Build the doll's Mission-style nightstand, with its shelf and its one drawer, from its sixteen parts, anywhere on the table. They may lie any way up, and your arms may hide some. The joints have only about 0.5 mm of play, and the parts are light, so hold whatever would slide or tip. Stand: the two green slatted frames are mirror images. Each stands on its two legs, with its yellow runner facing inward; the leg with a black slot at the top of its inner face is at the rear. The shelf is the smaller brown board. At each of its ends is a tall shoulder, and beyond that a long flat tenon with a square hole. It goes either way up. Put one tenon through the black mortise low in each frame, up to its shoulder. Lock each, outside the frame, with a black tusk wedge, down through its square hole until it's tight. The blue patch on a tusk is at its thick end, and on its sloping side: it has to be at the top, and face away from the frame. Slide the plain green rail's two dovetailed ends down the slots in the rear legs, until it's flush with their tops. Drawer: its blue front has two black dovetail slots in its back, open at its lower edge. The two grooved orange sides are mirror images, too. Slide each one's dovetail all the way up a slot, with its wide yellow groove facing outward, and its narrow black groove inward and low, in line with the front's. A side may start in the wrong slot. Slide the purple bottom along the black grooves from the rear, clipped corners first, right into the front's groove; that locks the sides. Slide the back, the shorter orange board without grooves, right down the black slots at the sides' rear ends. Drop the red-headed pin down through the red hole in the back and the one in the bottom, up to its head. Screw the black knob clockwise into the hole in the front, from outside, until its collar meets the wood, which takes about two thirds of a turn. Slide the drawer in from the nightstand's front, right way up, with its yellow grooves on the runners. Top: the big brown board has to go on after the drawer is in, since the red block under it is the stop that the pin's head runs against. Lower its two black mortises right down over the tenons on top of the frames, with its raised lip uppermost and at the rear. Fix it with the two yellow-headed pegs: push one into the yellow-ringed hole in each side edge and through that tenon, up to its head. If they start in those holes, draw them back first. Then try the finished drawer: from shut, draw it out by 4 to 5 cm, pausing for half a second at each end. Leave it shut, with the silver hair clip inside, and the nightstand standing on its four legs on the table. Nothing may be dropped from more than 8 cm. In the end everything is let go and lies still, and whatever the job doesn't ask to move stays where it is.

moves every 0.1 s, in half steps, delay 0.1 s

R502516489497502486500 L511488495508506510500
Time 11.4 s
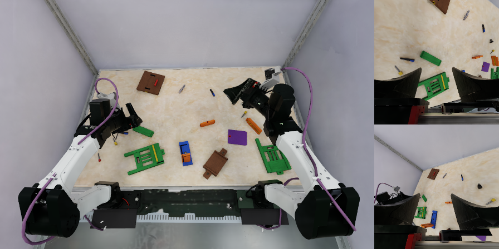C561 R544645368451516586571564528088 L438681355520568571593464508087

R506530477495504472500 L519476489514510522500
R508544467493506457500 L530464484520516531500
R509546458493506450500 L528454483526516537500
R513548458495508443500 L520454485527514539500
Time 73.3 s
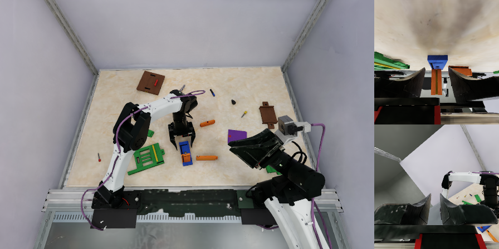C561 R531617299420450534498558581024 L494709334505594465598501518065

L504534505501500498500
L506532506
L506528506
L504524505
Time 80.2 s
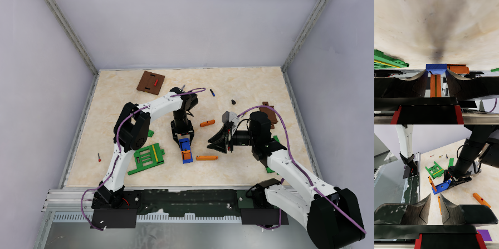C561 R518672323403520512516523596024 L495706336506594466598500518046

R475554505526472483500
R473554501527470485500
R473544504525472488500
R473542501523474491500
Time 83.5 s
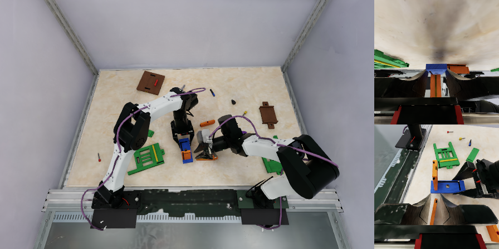C561 R506695319408536484484502599024 L495706336506594466598500518046

R491504499
R481508497
R472512495
R471514497
R476514503498506499500
R487510508499508497500
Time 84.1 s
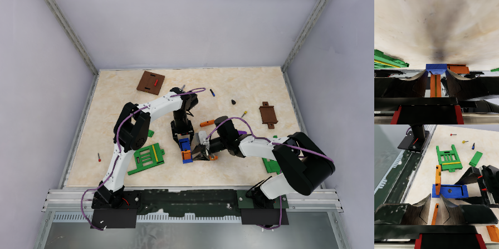C561 R502696317408534481480501598024 L495706336506594466598500518046

R489512509501510496500
R488514507501510496500
R485516504501508496500
R485518504499508494500
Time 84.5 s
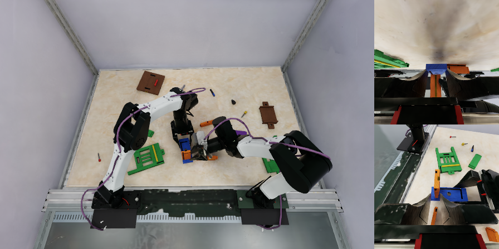C561 R499696317407533481480499598024 L495706336506594466598500518046

R491518506499510494500
R497514508499510494500
R501512510499510494500
R503512507499510494500
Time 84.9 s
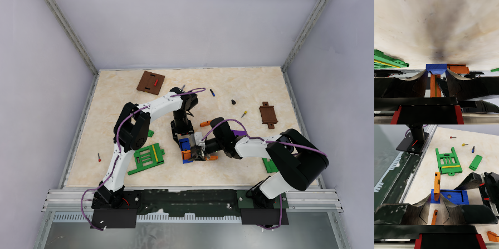C561 R498696317407533481480499598024 L495706336506594466598500518046

R503514507497510493500
R503514507497510493500
R502514504497508493500
R504512501498506496500
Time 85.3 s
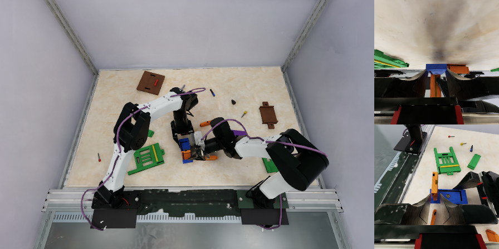C561 R497697318407534484482499598024 L495706336506594466598500518046

R504510498
R505508496
hold
hold
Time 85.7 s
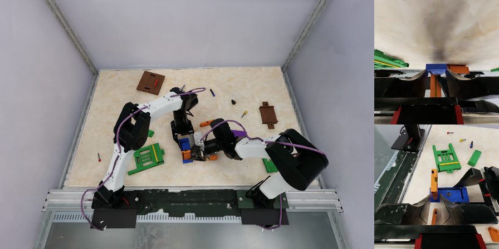C561 R498698318408535485485500599024 L495706336506594466598500518046

hold
hold
R499500497500498500476
R499500497500498500476
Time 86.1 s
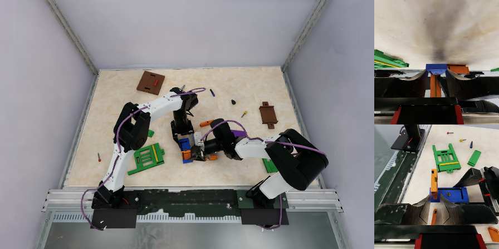C561 R498698318408535485485500599016 L495706336506594466598500518046

R499500497500498500485
R499500497500498500491
R499498497500498500491
R499500497500498500491
R495498497
R491498496
R486498496
R483498496
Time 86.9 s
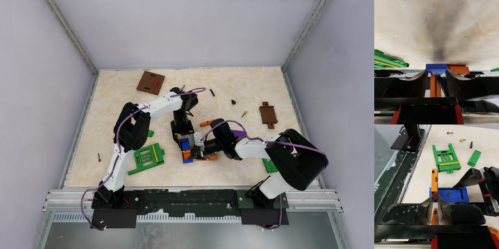C561 R498698318408535486484500599010 L495706336506594466598500518046

R481498497
R479498496 L504500501
R476496493 L506498499
R474496492 L507498497
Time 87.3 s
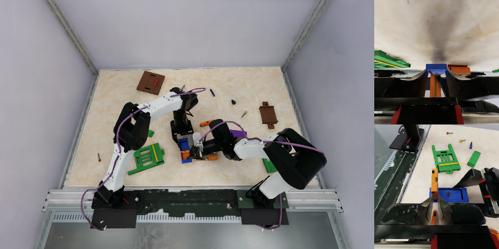C561 R496699318407535487485498599010 L494707336504594467599501516046

R472494491 L508498498
R472494491 L510498499498496496490
R471494490 L514498500498494496490
R469494489494496501491 L516498498496494495490
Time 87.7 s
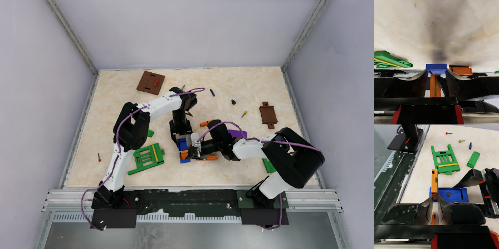C561 R495699319407536487486498599010 L492707336502594466599503515046

R468494486494496501491 L520498499497494493490
R468494486496496502491 L523498498497494493490
R468494486 L527498496497494491490
R467494485497496501491 L529498496497492491490
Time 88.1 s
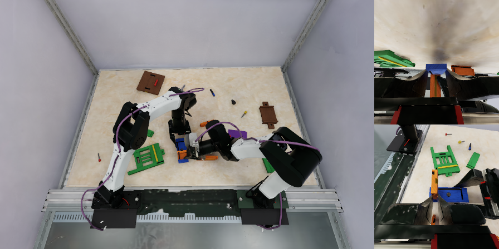C561 R493699319407535488486499599010 L491707336500594466599505514046

R467494485496494499491 L531498497497492491490
R465494484496494499491 L534496496496490488490
R465492484494494501491 L538496497496490488490
R465492481496494502491 L541496496496490485490
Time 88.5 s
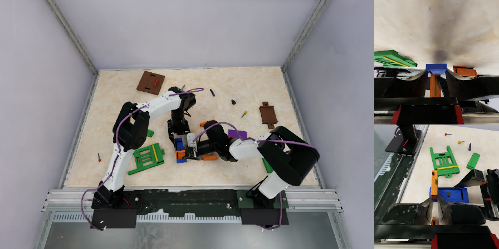C561 R491699319407536488487498599010 L489707336498594466599507513046

R467492481496494502491 L545496494496488485490
R472492481496492502491 L548496496497488483490
R475492481496492502491 L551496496495486482490
R476492482496492502491 L551496496495486482490
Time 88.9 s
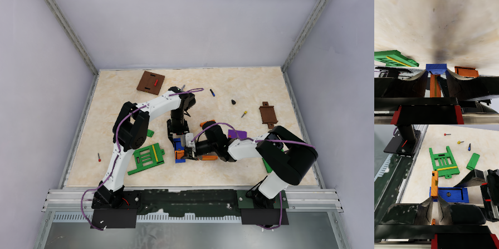C561 R490699319407536489488498599010 L488707336496594467599509512046

R476492482496492502491 L552496494495486482490
R476492482496492502491 L551496496495486482490
R476492482496492502491 L551496496495486482490
R476492482496492502491 L552496494495486482490
R476492482496492502491 L552496494495486482490
R476492482496492502491 L552496494495486482490
R476492482496492502491 L552496494495486482490
R476492482496492502491 L552496494495486482490
R476492482496492502491 L552496494495486482490
R483494486496494502491 L544496496496488485490
R488496489497496501491 L536498497496490488490
R488496489 L536498497496490488490
R493498493 L529498496498492489490
R498498496498498499491 L524498497498494492490
R499500497500500500491 L521498497497494493490
L514500497499496494490
L508500498499498497490
L506500502
R498500496500500500514 L506502502
R498500496500500500513 L506502502
R499500497500500500512 L507500500
L498500499
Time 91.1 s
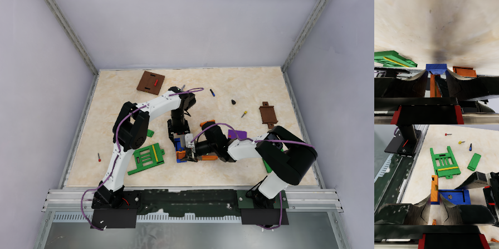C561 R489699317408536488487499599022 L490707337499594467599506514046

R503498507 L491500496499506504490
R501498506 L489500498499506504490
R501498506 L488500497499506504490
R501498506 L489500498499506504490
R501498506 L489500498499506504490
R501498506 L489500498499506504490
R501498506 L491500496499506504490
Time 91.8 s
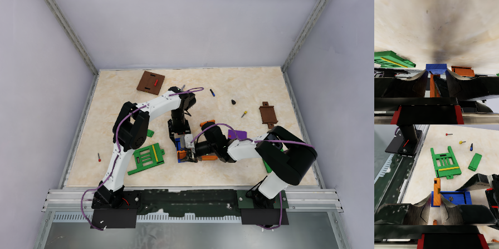C561 R489699317408536488487499599022 L490707337500594467599505515046

R499498504 L492500497
L497500498
hold
hold
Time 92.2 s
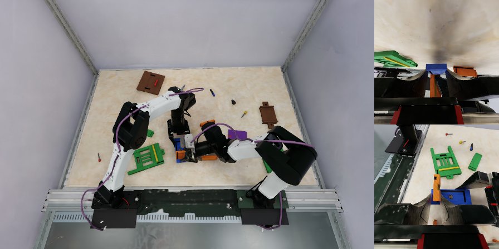C561 R489699317408536488487499599022 L489707336497594467599507513046

hold
hold
hold
hold
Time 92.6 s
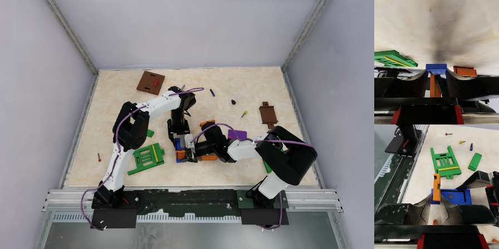C561 R489699317408536488487499599022 L489706337498594467599507512046

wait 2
R511500502
R521500502500498500500
R531502501
R537502496
R539502485498494499500
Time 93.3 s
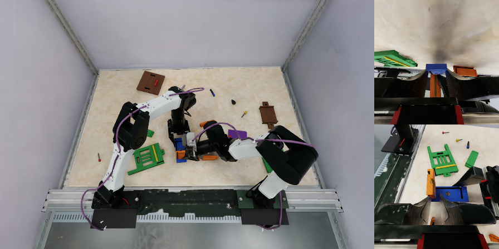C561 R492700320407537492491499600022 L489706337497594467599507512046

R539500481497492501500
R526494479497490505478 L499498502499500490490
R513486480495490511478 L501494503501500481490
R503482478496488514487 L503490502502500472490
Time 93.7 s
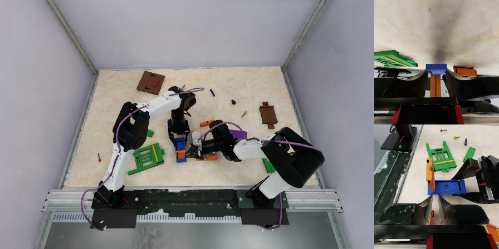C561 R497700321407536493492499600007 L489706337498594467599507512046

R496476481495490518500 L504484501503500463490
R492472483496492521500 L508472506505498457490
R491470484494492523500 L511466512507498454490
R491472484493492522500 L515468513506498451490
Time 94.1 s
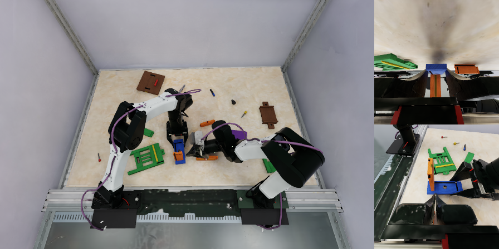C561 R496697320405530492491499600000 L488707335507594466599497511046

R490476486492492519500 L516472508505500453490
R494484487493494514500 L514478504504500462490
R497490486493494510500 L513480506505500472490
R500496486494494506500 L513482506504500479490
